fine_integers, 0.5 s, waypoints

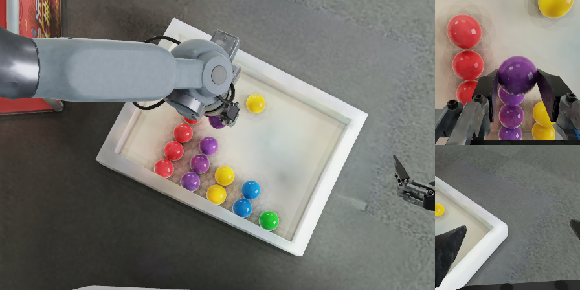R 310 -340 240, 79 21 -58, 27 -96 1, 101. L 382 1 95, 1 -10 -100, -38 -92 8, 38. Camera 122 -8 1188, 19 1 -98, 4 -100 0
30954,-33982,24040,-26642,-3665,-13814,10140,38228,88,9452,29924,-5870,411,3759

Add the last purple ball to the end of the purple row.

30955,-33983,24041,-26642,-3665,-13815,10140,37705,32,6247,29828,-6380,352,3254
